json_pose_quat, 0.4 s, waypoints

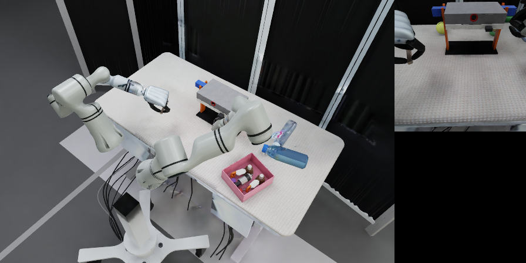R 443 -152 199, 97 3 -25, -25 25 -94, 63, tips -20 86 122, -33 139 137, -29 87 77, -41 86 60, -60 81 54. L 318 155 134, -14 -19 -97, 35 -93 13, 11, tips 14 97 106, 40 108 134, 36 84 80, 49 85 63, 64 81 53. Camera -328 -574 1150, 50 40 -77, 63 -78 0
{"right": {"position": [0.443, -0.152, 0.199], "rotation": [0.488, -0.493, 0.620, -0.367], "gripper": 0.063, "thumb": [-0.020, 0.086, 0.122], "index": [-0.033, 0.139, 0.137], "middle": [-0.029, 0.087, 0.077], "ring": [-0.041, 0.086, 0.060], "little": [-0.060, 0.081, 0.054]}, "left": {"position": [0.318, 0.155, 0.134], "rotation": [0.081, 0.978, 0.173, -0.087], "gripper": 0.011, "thumb": [0.014, 0.097, 0.106], "index": [0.040, 0.108, 0.134], "middle": [0.036, 0.084, 0.080], "ring": [0.049, 0.085, 0.063], "little": [0.064, 0.081, 0.053]}}

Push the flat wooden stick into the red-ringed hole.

{"right": {"position": [0.483, -0.241, 0.180], "rotation": [0.496, -0.496, 0.556, -0.445], "gripper": 0.070}, "left": {"position": [0.350, 0.023, 0.166], "rotation": [0.105, 0.990, 0.039, -0.085], "gripper": 0.000}}
